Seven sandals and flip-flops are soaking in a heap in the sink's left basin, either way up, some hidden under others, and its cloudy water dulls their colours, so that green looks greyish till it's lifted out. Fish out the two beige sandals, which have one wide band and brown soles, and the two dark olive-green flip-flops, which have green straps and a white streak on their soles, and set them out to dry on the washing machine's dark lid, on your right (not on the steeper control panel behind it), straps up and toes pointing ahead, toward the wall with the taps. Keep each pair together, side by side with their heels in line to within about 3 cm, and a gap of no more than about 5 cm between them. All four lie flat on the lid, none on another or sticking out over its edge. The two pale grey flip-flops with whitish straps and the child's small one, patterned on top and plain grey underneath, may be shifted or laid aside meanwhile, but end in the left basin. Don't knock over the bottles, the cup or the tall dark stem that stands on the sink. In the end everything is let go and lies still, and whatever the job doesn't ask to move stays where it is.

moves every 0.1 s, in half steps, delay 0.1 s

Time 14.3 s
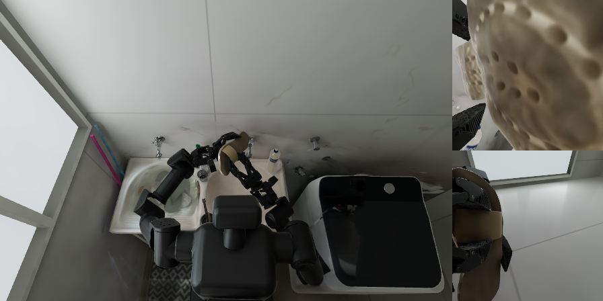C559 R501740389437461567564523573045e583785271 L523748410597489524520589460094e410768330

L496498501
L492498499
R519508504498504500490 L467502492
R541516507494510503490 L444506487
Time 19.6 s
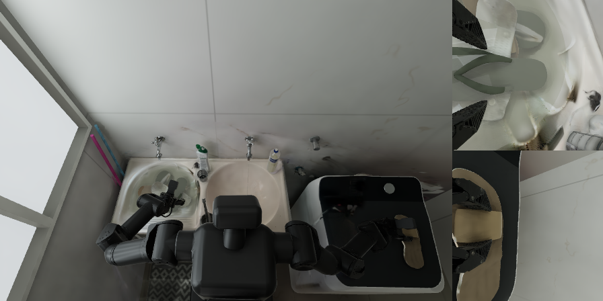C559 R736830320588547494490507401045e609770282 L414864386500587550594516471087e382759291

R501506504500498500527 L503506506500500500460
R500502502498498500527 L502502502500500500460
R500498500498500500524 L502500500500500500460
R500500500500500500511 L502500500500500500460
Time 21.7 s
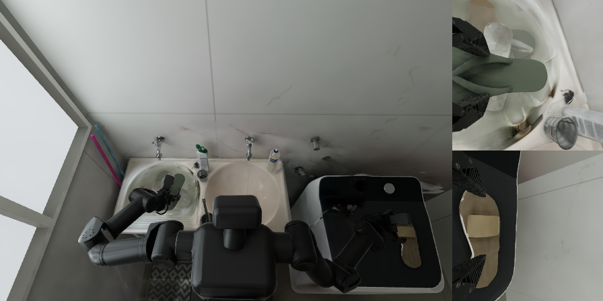C559 R723815320588547494490507401095e602774268 L414837380500587549594516471060e373741290

L500486500
hold
L501496506
L501496506
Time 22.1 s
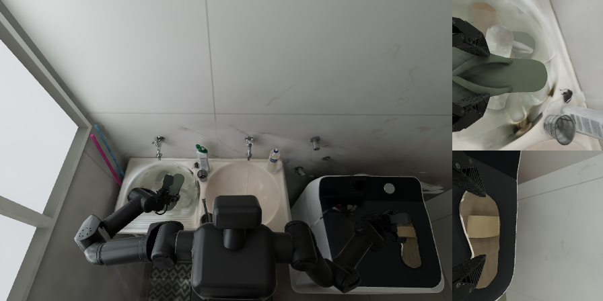C559 R723815321588547494490507401095e602774268 L413836380500587549594517471060e372737290

L501496506
L501498504
L501498504
hold
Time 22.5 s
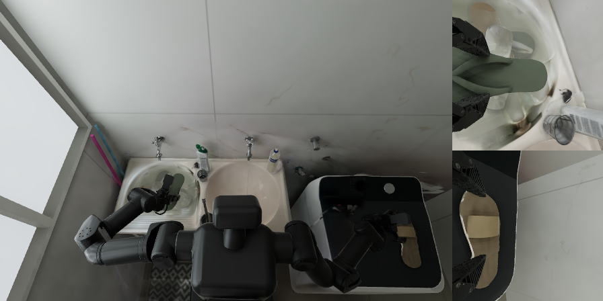C559 R723815321588547494490507401095e602774268 L414835380500587550594517471060e372737290

hold
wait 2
R490496517498492500500 L506494497498504500490
R481492535498486500500 L512486496496510499490
R459484568494472501500 L524468497492522499490
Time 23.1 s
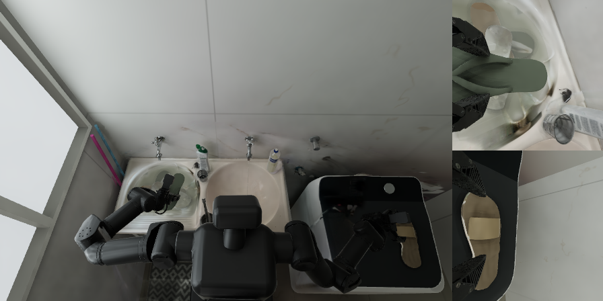C559 R722814324588547498494506400095e602774267 L415834380502588548593515468060e372735291

R442482593492462501500 L530456500490530499490
R426478609490454501500 L534444497490536499490
R418478612490452501500 L533440491488536500490
R408480609490452501500e504492485 L531440488488534500490
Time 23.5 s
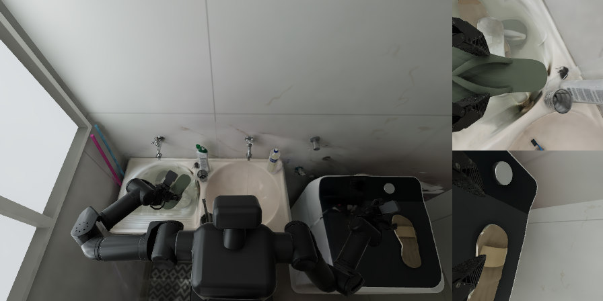C559 R707811345584549521524501403095e602772263 L421826376513592537583510445060e371730295

R403486604490454501500e503494492 L533438489489532495490
R394490599490454501500 L533442489491530495490
R390494594490454501500 L533446491491526495490
R385494588490454501500 L548452497494524489490
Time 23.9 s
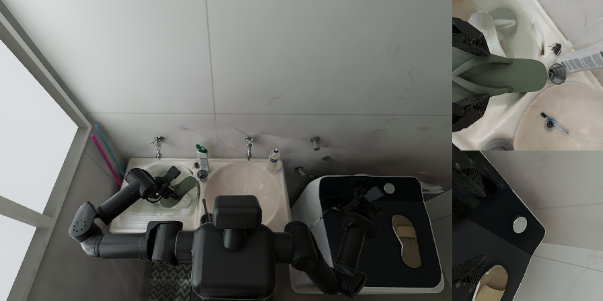C559 R687808365573552544554495416095e604770261 L427815373523594524570502428060e371728298

R382496583490454503500 L561452506498524484490e506514515
R377494577492452503500 L570460509500526484490
R375494574492454503500e512492511 L577464514502526484490
R370496566492454501500e512496515 L585468515506524481490
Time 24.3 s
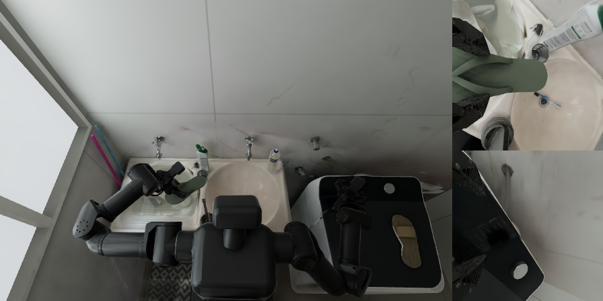C559 R662808381554558561578493438095e608766262 L441807374537591518556494417060e373733302

R370488568494454503500 L585472517506522481490
R367486560494452501500 L587476514506524483490
R366484557494450501500 L589474516508524485490
R364484551494448501500 L588474512508524485490
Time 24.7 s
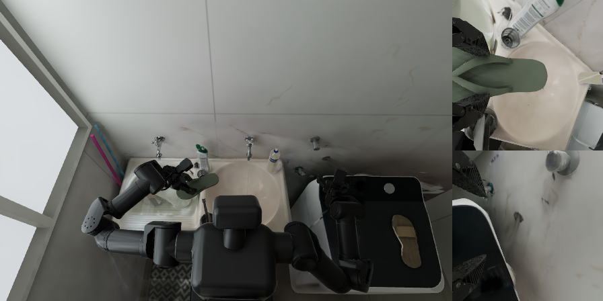C559 R635806393530561573594493467095e612764266 L457802378550585515541492409060e376740308

R365478549494448501500e528482541 L588476510508524485490
R365472545494446499500e527480549 L586478507508524487490
R365460545498446498500 L585478505509524489490
R368450540497444496500 L587478502509524491490
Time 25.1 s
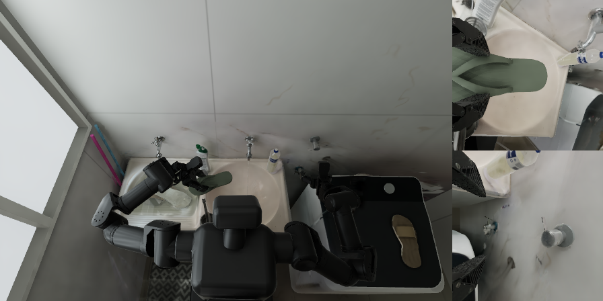C559 R607801402501564576600493505095e619757274 L475798379560579511524495403060e382746316

R371446534497440494500 L589478500509524493490
R378434527499436492500 L588478496507524495490
R382428520501436490500 L588478494507526495490
R388430505501436490500e527428565 L586480494510524499490e554520553
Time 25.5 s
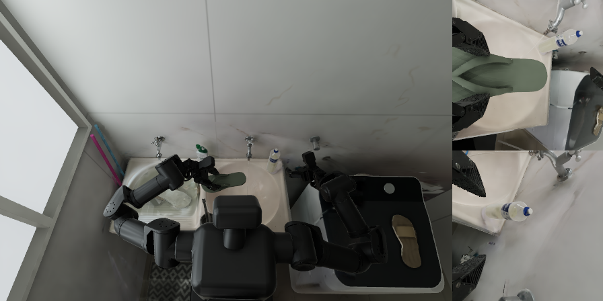C559 R580791406470567568587491548095e626745286 L492794379564576505507500400060e390750326

R390432491501434490500e514440561 L586482492510524503490e558516557
R388446465499436490500 L579484487509522507490
R390458446499436492500 L568486493508518513490
R393480426495438495500 L544492496506512515490
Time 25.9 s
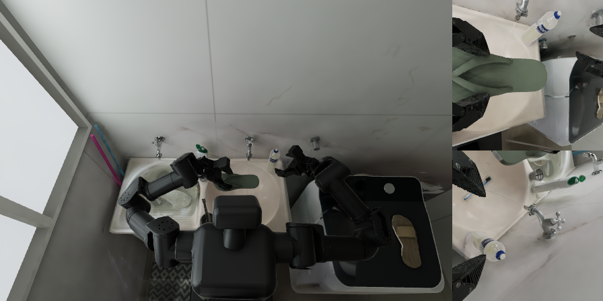C559 R557781399446570546555489582095e629736296 L507791378561580501493506400060e400751336

R399496413493442495500 L526494498506506511490
R406506406493448495500 L508498501503502506490
R412510405494452497500 L504498499
R437508426494466499500
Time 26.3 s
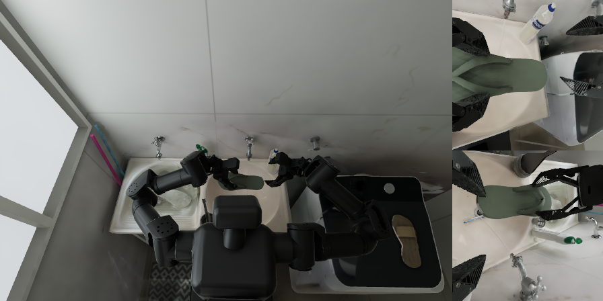C559 R538782380436574519521492598095e628735301 L510790378557582501490509401060e406749342

R459506449496478501500
R481504476498490500500e495514505
R493502491e494514503
hold
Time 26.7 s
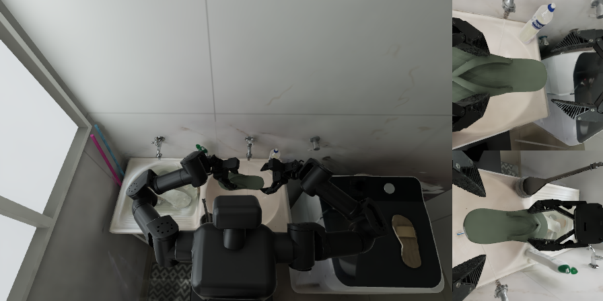C559 R533783374434575512512494599095e627737302 L510790377557582501489509401060e406749342

hold
hold
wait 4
R492510503502498498500
R485520506
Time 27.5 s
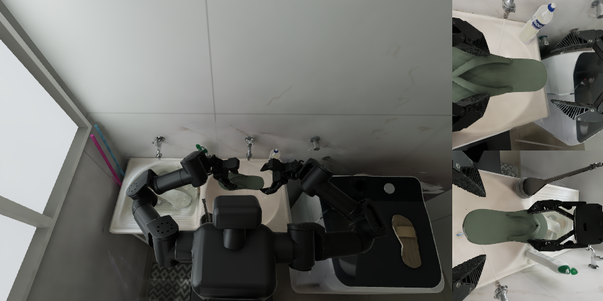C559 R533784374435575512511494599095e626739303 L510790377557582501489508401060e406749342

R469534506504498497500
R461544511
R458544506504498499500
R463538507
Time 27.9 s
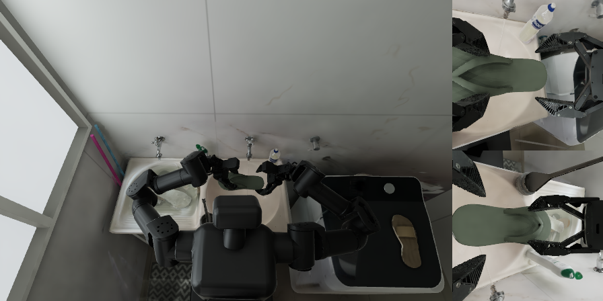C559 R527792376436576514510491599095e623744306 L510790377557582501489508401060e406749342

R475526505
R485516506
R495506507500502500460
R499502504500502498460
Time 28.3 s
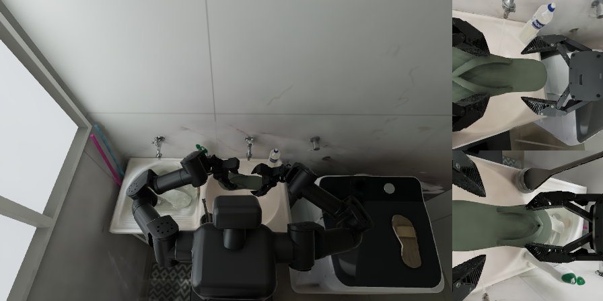C559 R523796376436576513510491599092e621748308 L510790377557582501489508401060e406749342

R500500502500500500460
R498498502502500500460
R498498502502500500460
R498498500500500500460
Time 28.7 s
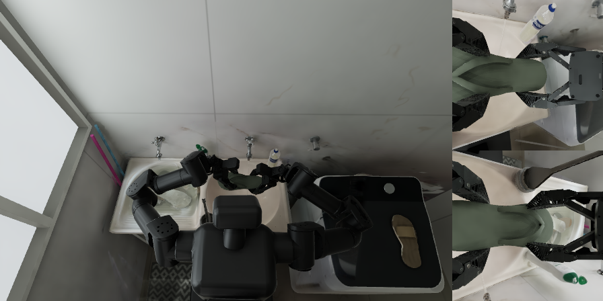C559 R523796376437576514511491599069e620748308 L510791378556583501490508401060e406749342

R498498500500500502460
hold
hold
hold
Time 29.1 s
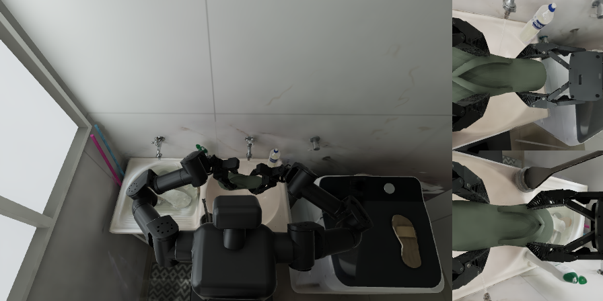C559 R523796376437576514511491599069e620748308 L510790378556583501490508401060e406749342

hold
L500500500500500500529
L500500500500500500529
L500500500500500500526
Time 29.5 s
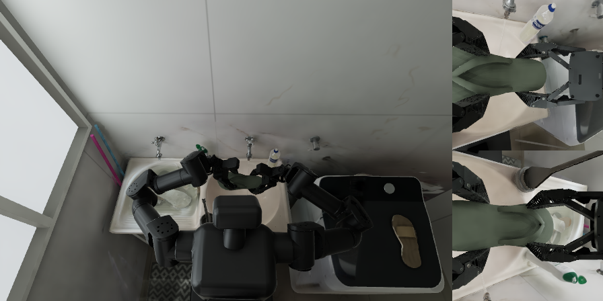C559 R523795377436576514510491599069e620748308 L510790377557582501489508401075e406749342

L498502502500500502513
hold
hold
hold
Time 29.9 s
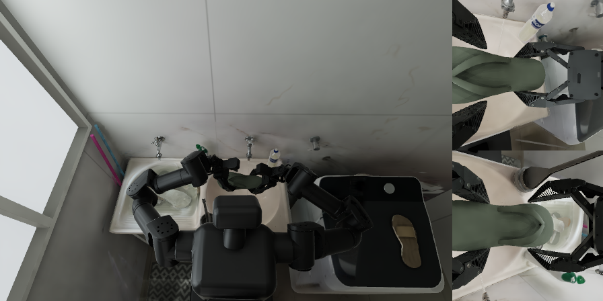C559 R523795377436576514511491599069e620748308 L510790377556583501489509401088e406749343

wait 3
L496492501
L492486499
L474464502
L460448501
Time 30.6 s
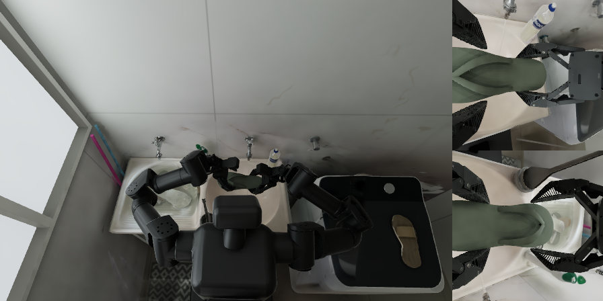C559 R523796376436576514511491599069e620748308 L508788377556583500489507401088e404747342

R507488505496504503490 L437462515503498504500
R512476511493510507490 L424488518503496508500
R531452520487522522490 L406534523502496516500
R548436526482532533490 L396568520501498520500
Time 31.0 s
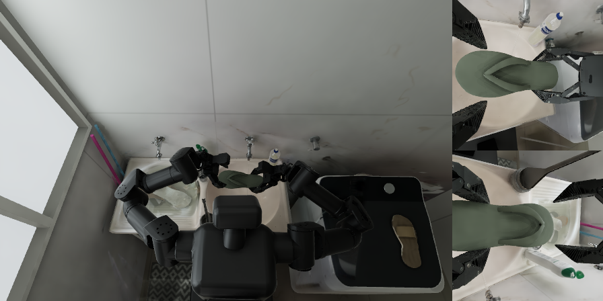C559 R524790377431571513517498598069e622747305 L493785380551586502490509401088e395741337

R572442528483534539490 L385590512499498524500
R580452521486530542490 L379592504498500527500
R596482511491528536490 L378592494496504527500
R603500504496526531490e502514399 L378590492496504529500
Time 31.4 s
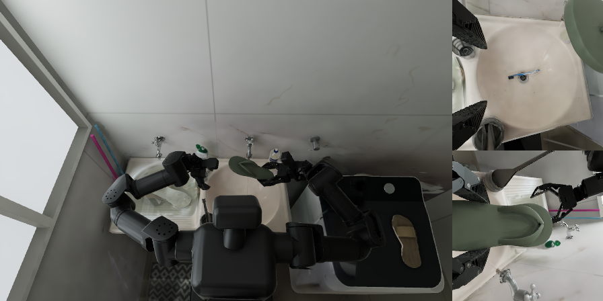C559 R539777383417550525535513593069e625746290 L470803383535594502487507401088e386737329

R616526490499524524490e483540391 L380592494498506531500
R624534489503526524490 L385592498498506531500
R633548480506528517490 L386596505500506532500
R638556475510530511490 L388598511502506532500e500522486
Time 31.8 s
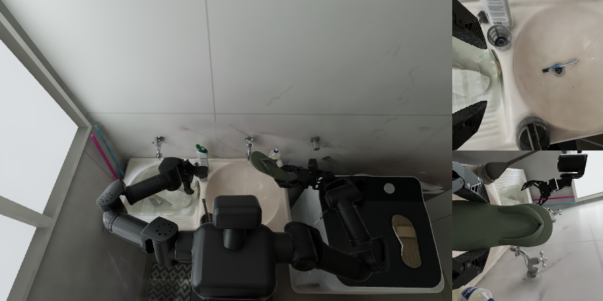C559 R563781381416537539547515587069e622751271 L446821384514599502482505402088e383737324

R637562465507530505490 L393602513502508532500e505530489
R632564460504530501490 L395606512504508532500
R629564454504530497490e449530436 L395604512505512534500
R626566449501530496490e448530444 L392604509505514534500
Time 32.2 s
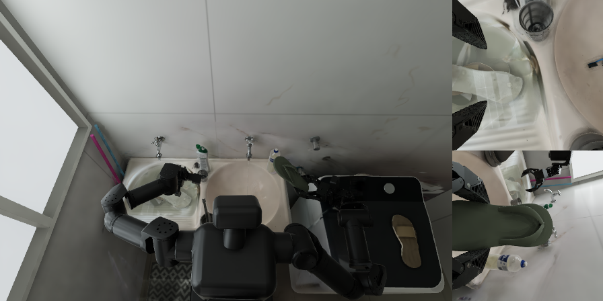C559 R589793374425534557563510577069e614756256 L424840389490599508474505404088e384742323

R624562445501530496490 L398598504506516531506
R621560439499530494490 L399592498504516532507
R620560431495532493490 L426570492501512524506
R617558426495532493490 L450548491500510516500
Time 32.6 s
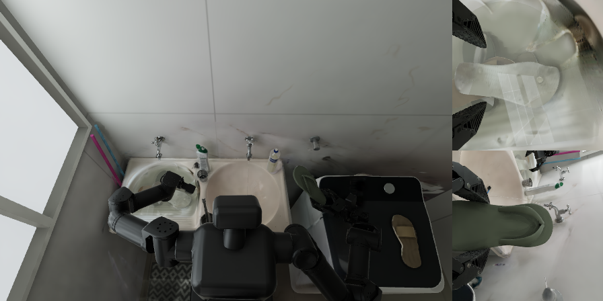C559 R613805362440538570578507563069e606759247 L405857391471595514463502407093e386746323

R612556420493532493490 L479522495501506506500
R611556414491534493490 L493510495
R609552409491534491490e466506472 L502504498
R606550405491534493490e468506476
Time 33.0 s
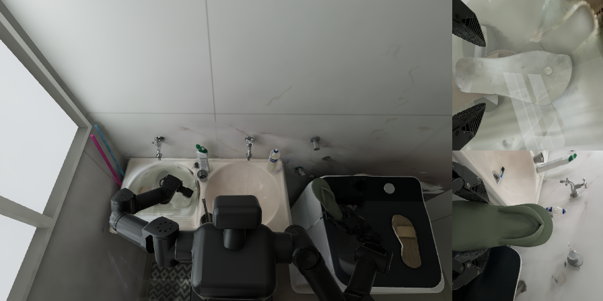C559 R636816346459546579590504544069e601759240 L402859391469594515461502408094e386747323

R600542402491534495490
R599542398487534494490
R594538390487534494490
R590536387487534494490
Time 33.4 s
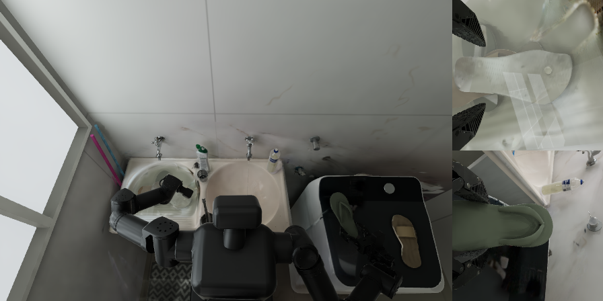C559 R655824326480553583598503522069e597759236 L402859390469594515461502408094e386747323

R583534386487532494490
R576530389487532496490
R555520418492524497490e487502492
R537514443494516499490e492504497
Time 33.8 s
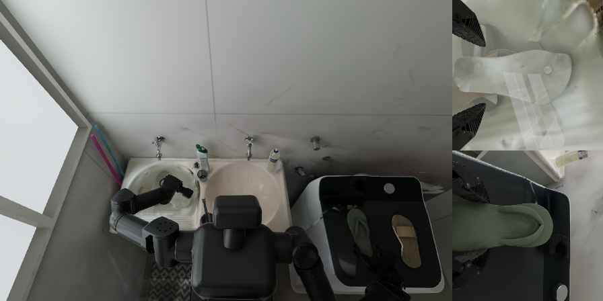C559 R670830305499561580600500501069e594757233 L402860390469594515461502408094e386747323

R519504477498508498490
R507502495
hold
hold
